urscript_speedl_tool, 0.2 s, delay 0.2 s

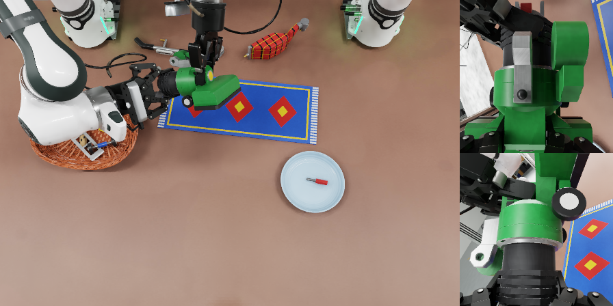R -162 749 462, 74 39 55, 18 68 -72, 61. L -75 705 447, -11 75 -65, 38 64 67, 41. Camera 1039, -2 94 33, 100 2 0

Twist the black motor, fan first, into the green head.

speedl(in_tool([0.000, 0.001, -0.002, 0.00, 0.00, 0.00]), a=5) # right
rq_move(195) # right
speedl(in_tool([0.002, 0.000, -0.001, 0.00, 0.00, 0.00]), a=5) # left
rq_move(252) # left
